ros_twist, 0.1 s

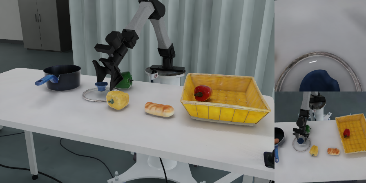R 503 -182 35, 73 -28 -63, -35 -94 1, 74. Camera 1599 301 441, -90 -27 -34, -29 96 0

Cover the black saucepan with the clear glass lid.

twist: {linear: {x: 0.007, y: -0.002, z: 0.001}, angular: {x: 0.00, y: 0.00, z: 0.00}}
gripper: {position: 0.072}
